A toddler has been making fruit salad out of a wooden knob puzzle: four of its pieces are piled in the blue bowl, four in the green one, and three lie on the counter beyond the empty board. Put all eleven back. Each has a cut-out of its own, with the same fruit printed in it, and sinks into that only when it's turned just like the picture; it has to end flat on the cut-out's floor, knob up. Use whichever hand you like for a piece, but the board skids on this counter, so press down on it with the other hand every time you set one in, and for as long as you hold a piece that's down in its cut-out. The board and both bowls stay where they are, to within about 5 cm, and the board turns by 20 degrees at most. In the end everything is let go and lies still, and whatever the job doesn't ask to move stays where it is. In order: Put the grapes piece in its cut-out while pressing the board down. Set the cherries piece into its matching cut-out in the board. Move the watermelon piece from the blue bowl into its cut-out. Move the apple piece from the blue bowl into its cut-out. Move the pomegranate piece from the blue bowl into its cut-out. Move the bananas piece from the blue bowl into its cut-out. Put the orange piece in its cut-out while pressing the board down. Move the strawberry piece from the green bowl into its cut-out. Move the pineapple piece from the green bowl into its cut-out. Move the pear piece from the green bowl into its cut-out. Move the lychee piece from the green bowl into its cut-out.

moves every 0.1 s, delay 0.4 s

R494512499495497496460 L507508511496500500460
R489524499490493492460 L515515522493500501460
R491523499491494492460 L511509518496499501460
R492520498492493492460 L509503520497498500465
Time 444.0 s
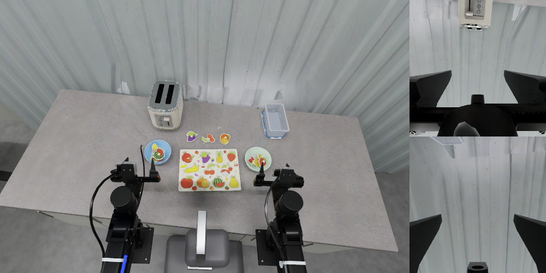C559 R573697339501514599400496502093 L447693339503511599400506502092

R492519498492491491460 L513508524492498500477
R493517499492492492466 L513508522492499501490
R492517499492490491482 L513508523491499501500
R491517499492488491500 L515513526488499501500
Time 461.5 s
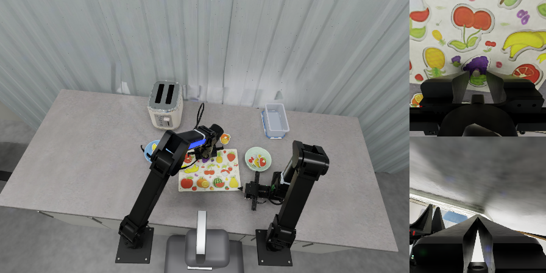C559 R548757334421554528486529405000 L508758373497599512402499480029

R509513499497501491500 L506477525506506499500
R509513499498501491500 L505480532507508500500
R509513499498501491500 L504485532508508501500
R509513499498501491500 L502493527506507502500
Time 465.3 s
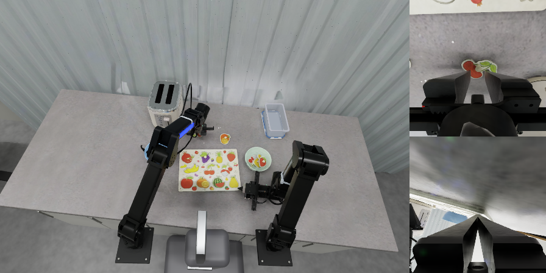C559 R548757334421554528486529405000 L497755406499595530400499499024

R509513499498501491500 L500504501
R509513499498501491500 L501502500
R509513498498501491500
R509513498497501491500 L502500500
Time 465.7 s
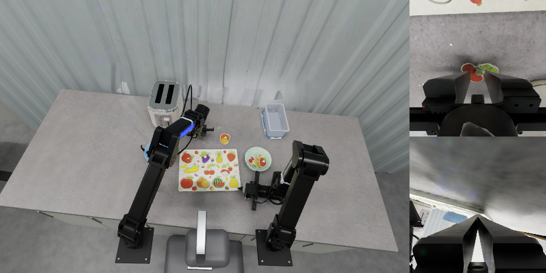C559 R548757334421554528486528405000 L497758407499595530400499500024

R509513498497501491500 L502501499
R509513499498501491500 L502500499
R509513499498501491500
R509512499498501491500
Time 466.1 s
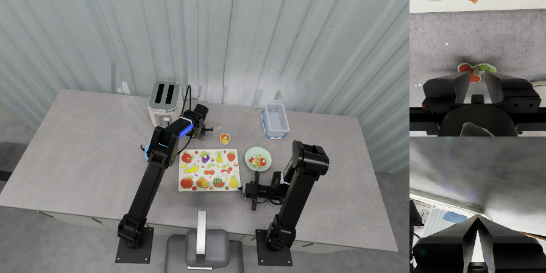C559 R548757334421554528486529405000 L496758407499595530400499499024

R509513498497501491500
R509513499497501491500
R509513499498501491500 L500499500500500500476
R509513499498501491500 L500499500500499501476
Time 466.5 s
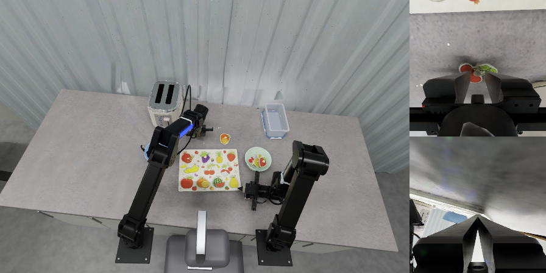C559 R548757334421554528486529405000 L496758407500596530400500500024

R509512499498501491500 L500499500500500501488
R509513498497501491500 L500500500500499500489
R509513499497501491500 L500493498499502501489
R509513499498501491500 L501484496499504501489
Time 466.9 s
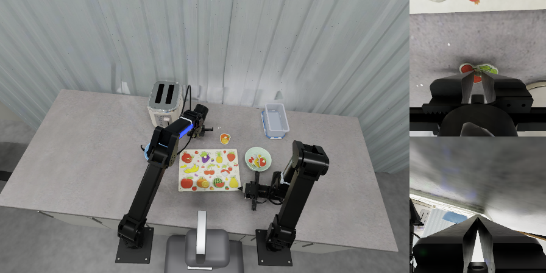C559 R548757334421554528486529405000 L496758407500596530400501500012

R509513499498501491500 L503477492498512502490
R509513499498501491500 L506471489498518503490
R509513498497501491500 L507476486497522503490
R509513498497501491500 L507483484496523503490
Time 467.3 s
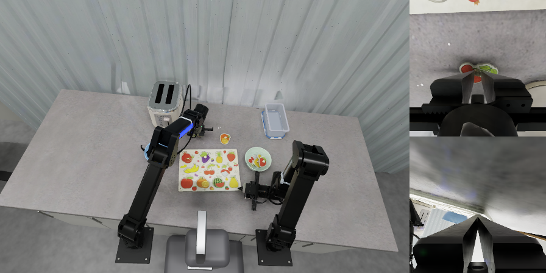C559 R548757334421554528486529405000 L496757407500596528400500500011

R509513499498501491500 L506489483496523502490
R509513499498501491500 L506490483496523502490
R509512499498501491500 L508490483497523501490
R509513499498501491500 L509490482497523500490
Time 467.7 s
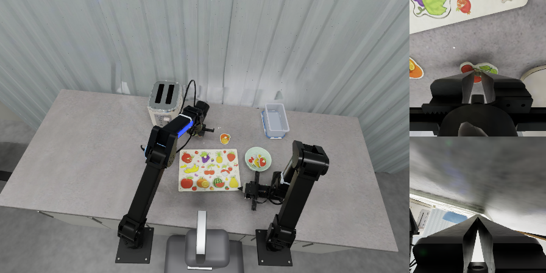C559 R548757334421554528486529405000 L498750403502597525402497521011

R509513498497501491500 L509492482497524500490
R509513499498501491500 L508492483498524500490
R509513499498501491500 L508494482498524500490
R509512499498501491500 L509494482498524499490
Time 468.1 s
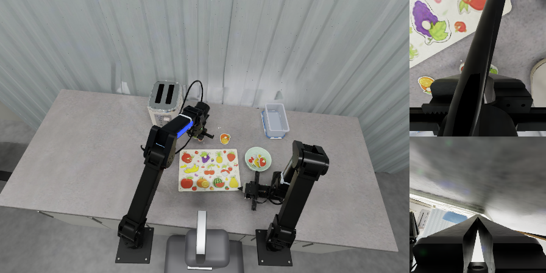C559 R548757334421554528486529405000 L499748396505598519412495547011

R509513498497501491500 L510495482498523498490
R509513498497501491500 L509495482498523498490
R509513499498501491500 L509496482499524497490
R509513499498501491500 L510496482499524497490
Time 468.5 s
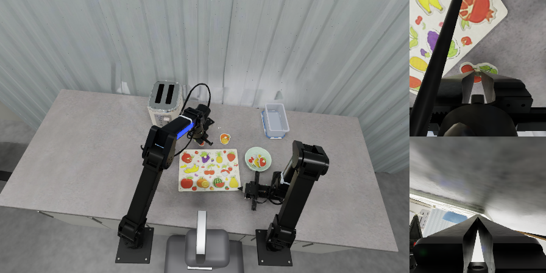C559 R548757334421554528486529405000 L501747390508599513428497570011

R509513499498501491500 L510497483499524496490
R509513498498501491500 L511497483499524496490
R509513498497501491500 L510497482499523496490
R509513499497501491500 L510498482500523495490
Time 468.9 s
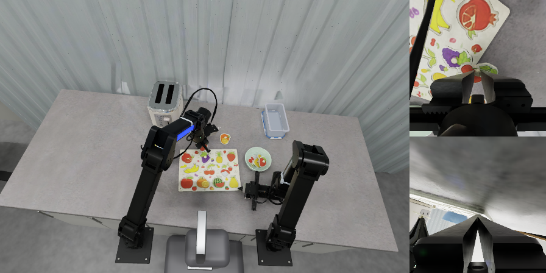C559 R548757334421554528486529405000 L503747383512599507450500587011

R509513499498501491500 L511498482500524495490
R509513499498501491500 L511499483500524494490
R509513499498501491500 L511499482500524494490
R509513498497501491500 L510499482500523494490
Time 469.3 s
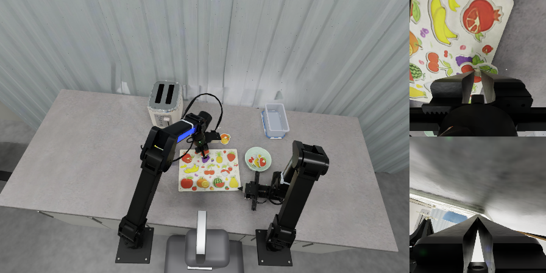C559 R548757334421554528486529405000 L505748376515599501476502597011

R509513498497501491500 L510500482500523493490
R509513499498501491500 L511500482500523493490
R509513499498501491500 L511502482500521493490
R509512499498501491500 L511502483500518493490
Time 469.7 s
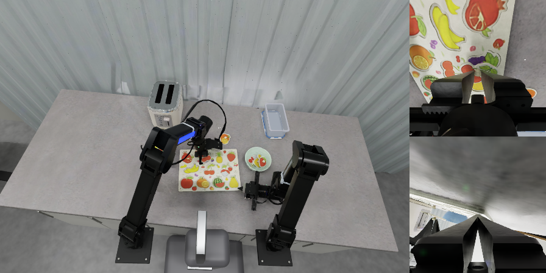C559 R548757334421554528486529405000 L507749370519598496504503600011

R509513498497501491500 L510501485500515494490
R509513499497501491500 L507498490500510495490
R509513499498501491500 L507498493500507496490
R509513499498501491500 L506499494500505496490
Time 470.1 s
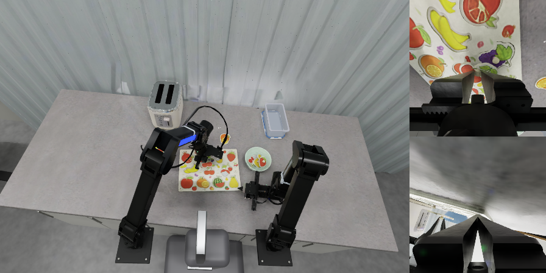C559 R548757334421554528486529405000 L509752364522597491530502595011

R509512499498501491500 L507501492499504496490
R509513498497501491500 L507501492499504496490
R509513498497501491500 L507501492499503497490
R509513499498501491500 L506501493499503497490
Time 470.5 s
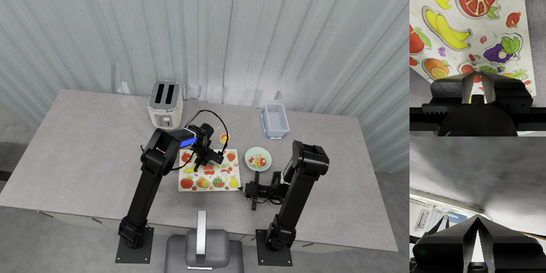C559 R548757334421554528486528405000 L510753361524596489541500591011

R509513499498501491500 L505500494498502497490
R509512499498501491500 L504498496498501497490
R509513498498501491500 L503498496498501498490
R509513499498501491500 L503498496
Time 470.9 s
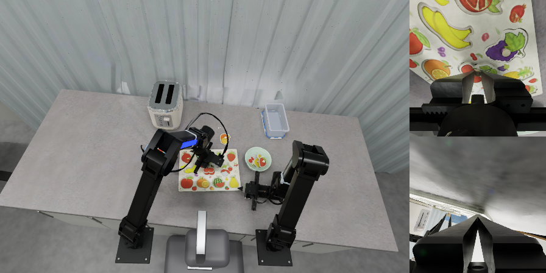C559 R548757334421554528486528405000 L512755359525596489544499590011

R509513499498501491500 L502498496
R509513499497501491500 L502498496
R509513498497501491500 L502498497
R509513499497501491500 L501499498
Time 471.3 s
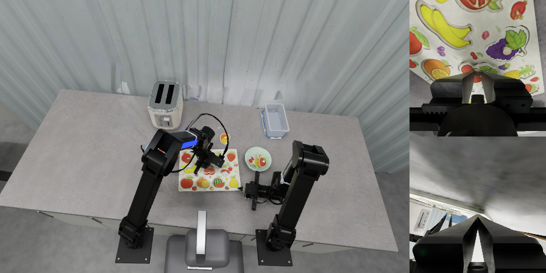C559 R548757334421554528486529405000 L512755359526596489545498589011

R509513499498501491500
R509513499498501491500
R509513499498501491500
R509513498497501491500 L500501500
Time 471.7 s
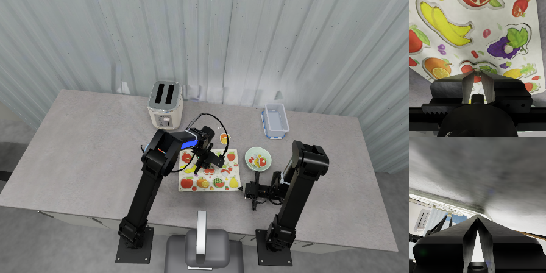C559 R548757334421554528486529405000 L512755358527596488545499589011

R509513498497501491500 L500503499500501500490
R509513499498501491500 L500504499
R509513499498501491500 L500506499
R509512499498501491500 L500507500
R509513498497501491500 L500508500
R509513498497501491500 L500506500
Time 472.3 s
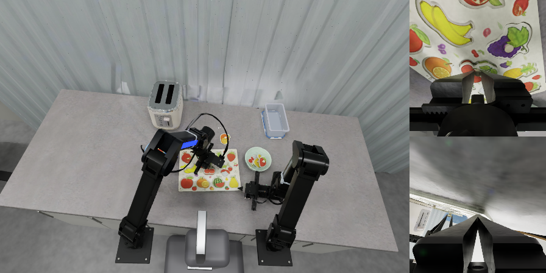C559 R548757334421554528486529405000 L513755358527595487546499589011

R509513499498501491500 L500503500
R509513499498501491500
R509513499498501491500
R509513498498501491500
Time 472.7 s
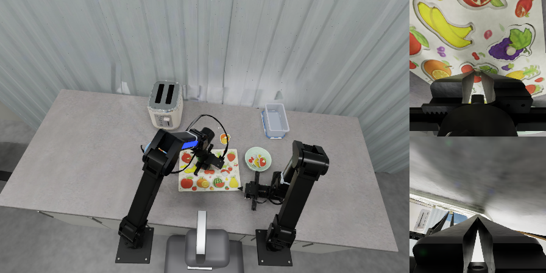C559 R548757334421554528486529405000 L512757357527595487546499589011

R509513498497501491500
R509513498497501491500
R509513499497501491500
R509513499498501491500 L500500500500500500519
R509513499498501491500 L500498500500500500519
R510512499498501491500 L500497500500500500516
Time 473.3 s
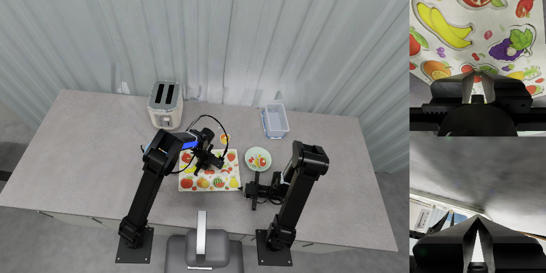C559 R548757334421554528486529405000 L512757357527595487546499589011

R509513498497501491500 L500496500
R509513499498501491500 L500490500
R509513499498501491500 L500484500
R509513499497501491500 L498475502501499500500
R509513498497501491500 L496471503501498500500
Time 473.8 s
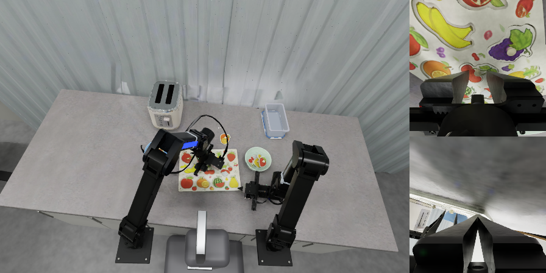C559 R548757334421554528486529405000 L512757357527595487546499589029

R509513499498501491500 L482466507499494501500
R509513499498501491500 L470464511498490502500
R509513499498501491500 L462470514498488503500
R509513498497501491500 L463479513498489503500
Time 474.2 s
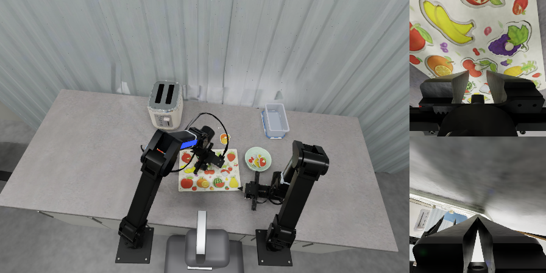C559 R548757334421554528486529405000 L512752357527595487546499589030

R509513498497501491500 L466485511498490504500
R509513499498501491500 L465488512499489504500
R509513499498501491500 L462489513499489504500
R509512499498501491500 L463492513499489503500
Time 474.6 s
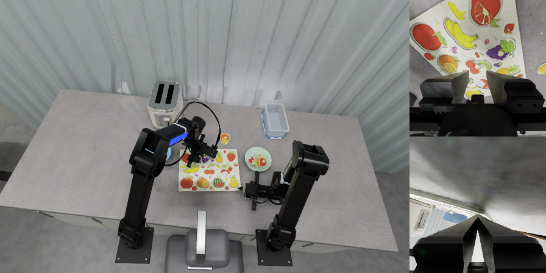C559 R548757334421554528486529405000 L502741362527596489536501593030

R509513498497501491500 L461494513499489503500
R509513498497501491500 L462495513499490503500
R509513499498501491500 L463495513499490504500
R509513499498501491500 L462498513499490504500
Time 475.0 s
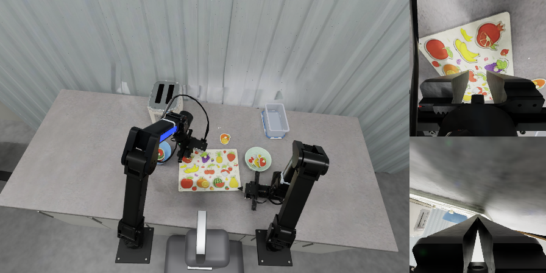C559 R548757334421554528486529405000 L490738366526596489524504597030

R509513499498501491500 L462502512499490504500
R509513498497501491500 L462504511498490503500
R509513498497501491500 L462504512498490503500
R509513499498501491500 L462505512498490503500
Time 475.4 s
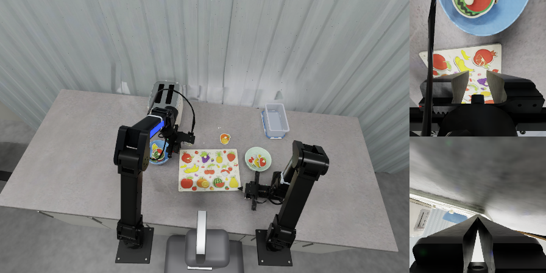C559 R548757334421554528486529405000 L476737371525597492510506599030

R509513499498501491500 L463506510498490503500
R510512499498501491500 L477503505499494503500
R509513498497501491500 L481503504499495503500
R509513499498501491500 L482504505499495502500
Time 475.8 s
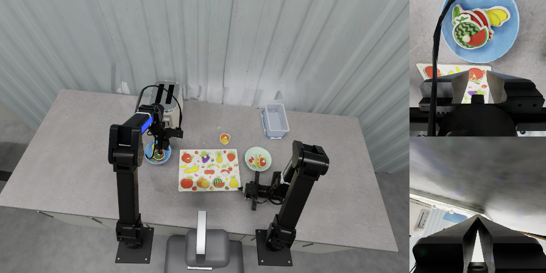C559 R548757334421554528486529405000 L463739376524597493497508600030

R509513499498501491500 L480505506499495502500
R509513499498501491500 L480504504499495502500
R509513498497501491500 L485503503499497502500
R509513498497501491500 L490502501
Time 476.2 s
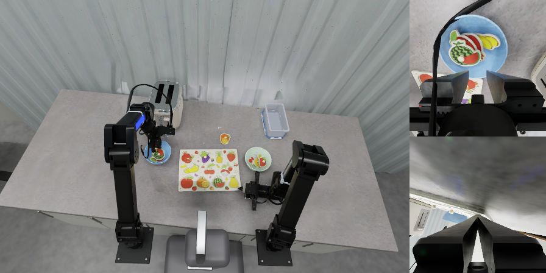C559 R548757334421554528486529405000 L454741379522597495489508599030

R509513499497501491500 L492502500
R509513499498501491500 L491502501499499502500
R509513499498501491500 L490502501
R510512499498501491500 L490502501499498502500
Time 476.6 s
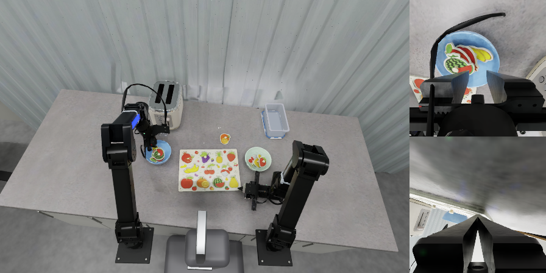C559 R548757334421554528486529405000 L448742381522597495484508598030

R509513498497501491500 L490502501
R509513499498501491500 L492502500
R509513499497501491500 L494501499
R509513499497501491500 L497500499
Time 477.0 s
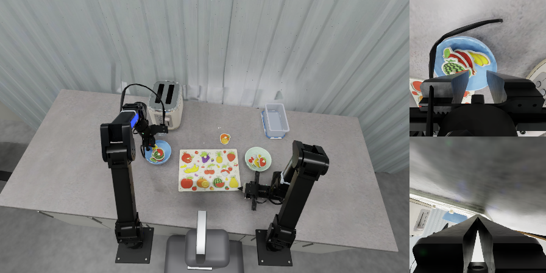C559 R548757334421554528486529405000 L446743382522597495482509598030

R509513499498501491500 L497499499
R509513499498501491500 L497499499
R509513499498501491500 L498500498
R509513498497501491500 L498500499
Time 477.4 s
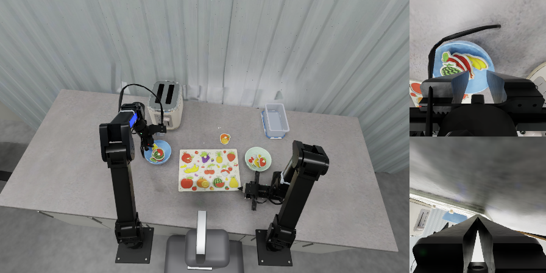C559 R548757334421554528486529405000 L444744382522598495481509598030

R509513498497501491500
R509513499498501491500
R510513499498501491500
R509512499498501491500
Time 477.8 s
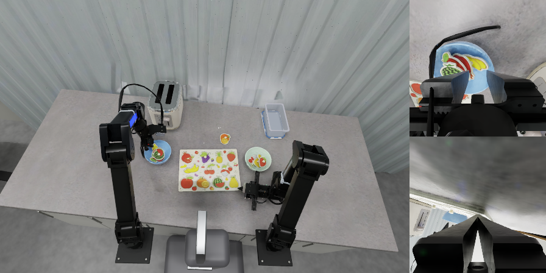C559 R548757334421554528486529405000 L444744382521598495481509598030

R509512499498501491500 L503500495502492501494
R509513499498501491500 L506499491504484503494
R509513499498501491500 L508496494507479504500
R509513498497501491500 L508493500510478504500
R509513498497501491500 L507494500510478503500
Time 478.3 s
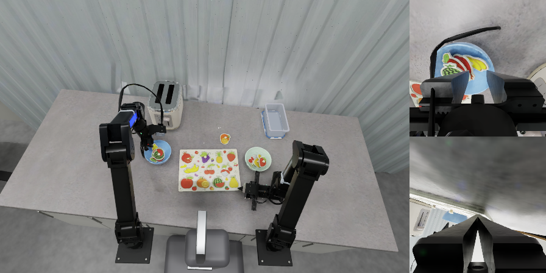C559 R548757334421554528486529405000 L443744381520598495480510598029

R509513499498501491500 L506495499510478503500
R509513499498501491500 L506495500510478502500
R509513499498501491500 L506494501511477501500
R509513498497501491500 L506494500511477500500
